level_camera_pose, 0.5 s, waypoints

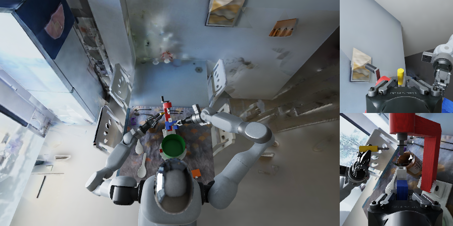R 54 1161 571, -74 67 8, 61 61 51, 22. L -30 1080 615, 76 -40 51, 58 8 -81, 14. Camera 1425, 2 87 50, 100 -2 0
R514790393426567508561561551022 L493770404576460551558508419014

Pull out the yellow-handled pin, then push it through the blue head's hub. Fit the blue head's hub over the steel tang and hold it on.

R512789397427568507562561550000 L493770404576460551558508419000
